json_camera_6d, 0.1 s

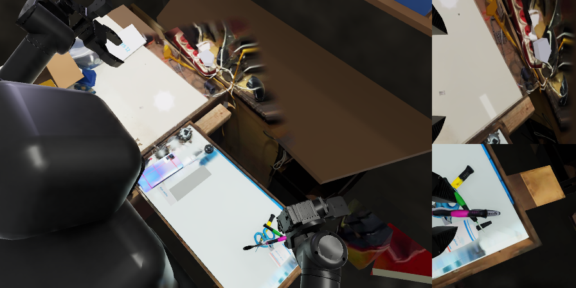R 205 270 867, 0 49 87, 29 83 -47, 30. L -317 -303 1016, 53 30 79, 22 85 -47, 94. Camera 970, 0 -49 -87
{"right": {"position": [0.205, 0.270, 0.867], "rotation": [0.958, -0.251, 0.139, 0.287, 0.835, -0.470], "gripper": 0.030}, "left": {"position": [-0.317, -0.303, 1.016], "rotation": [0.816, -0.427, -0.389, 0.221, 0.853, -0.472], "gripper": 0.094}}

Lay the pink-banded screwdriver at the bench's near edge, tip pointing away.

{"right": {"position": [0.204, 0.271, 0.870], "rotation": [0.958, -0.251, 0.141, 0.288, 0.835, -0.469], "gripper": 0.029}, "left": {"position": [-0.317, -0.303, 1.016], "rotation": [0.816, -0.427, -0.389, 0.221, 0.853, -0.472], "gripper": 0.094}}
